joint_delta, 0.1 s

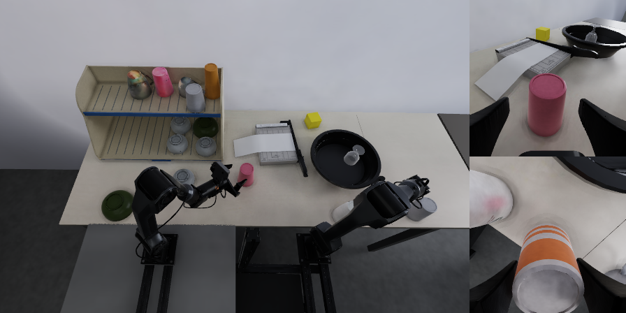R joints -63 99 -59 1 56 -107, 132 -577 102, 0 -1 -100, 65 -76 1, 69. L joints -42 104 -24 6 -55 -1, 276 2 118, 60 -71 -36, -77 -64 0, 85. Camera -181 33 1017, 52 -2 -86, -1 -100 2

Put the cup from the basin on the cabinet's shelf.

R500500500500500500459 L496498498507494497499
